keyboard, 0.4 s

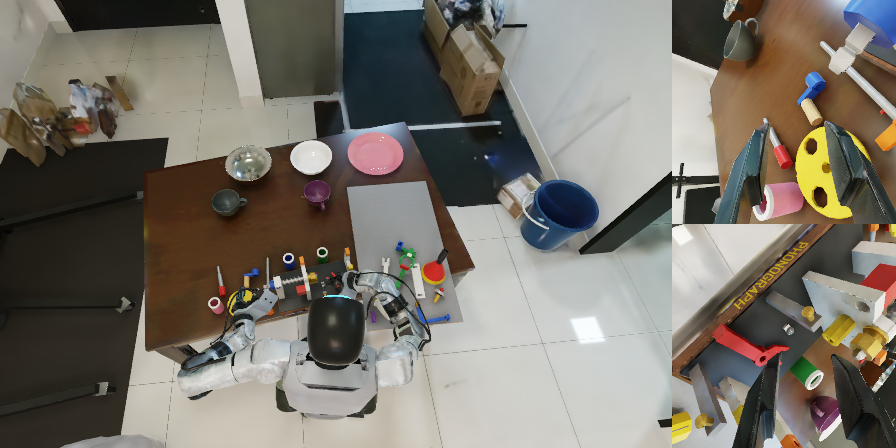R -5 1134 453, -58 79 22, -74 -62 25, 39. L -264 1143 438, -8 41 91, 63 73 -27, 41. Camera 1235, 0 86 51, 100 0 0

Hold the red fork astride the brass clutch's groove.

R> d14 f12 s12 i16 q8 l17 L> a31 f11 w9 k11 q16 l14 z2
